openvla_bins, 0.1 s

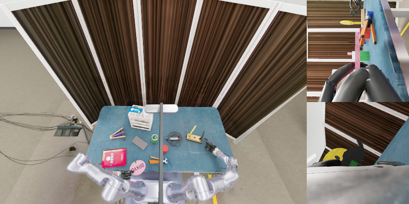R 499 356 1239, -41 -86 28, 25 19 95, 62, tips -17 89 126, -32 135 145, -31 74 86, -43 74 67, -58 71 57. L -163 587 1090, 84 -43 34, 0 62 78, 6, tips 16 99 108, 42 103 136, 34 77 77, 47 83 63, 62 81 51. Camera 1289, 0 -62 -79

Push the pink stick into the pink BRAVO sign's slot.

128 128 128 128 128 128 177 128 128 128 128 128 128 128 128 128 128 128 128 128 128 128 128 129 129 128 128 128 0 128 128 128 128 128 128 128 128 128 128 128 128 128 128 128
